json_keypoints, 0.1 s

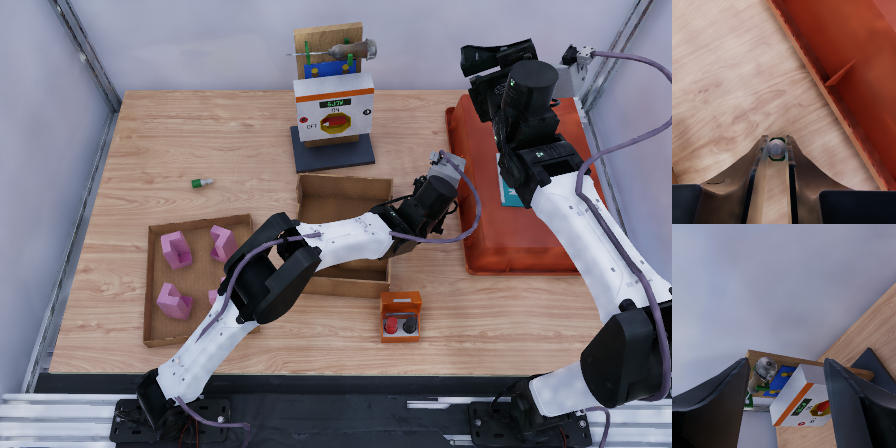R 474 -199 366, 99 -5 -13, -14 -45 -88, 56. L 419 -176 39, 76 -41 -50, -47 -88 -1, 12. Camera -164 10 947, 51 2 -86, 1 -100 -1
{"right": {"points": [355.4, -193.8, 381.1, 479.4, -181.9, 399.2, 469.1, -216.5, 332.2]}, "left": {"points": [327.7, -127.1, 99.3, 411.5, -190.2, 38.9, 426.7, -162.0, 39.1]}}

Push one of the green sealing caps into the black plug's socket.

{"right": {"points": [355.6, -193.8, 381.0, 479.6, -181.9, 399.0, 469.2, -216.6, 331.9]}, "left": {"points": [331.3, -117.5, 146.0, 419.1, -176.4, 88.3, 427.7, -158.4, 86.5]}}
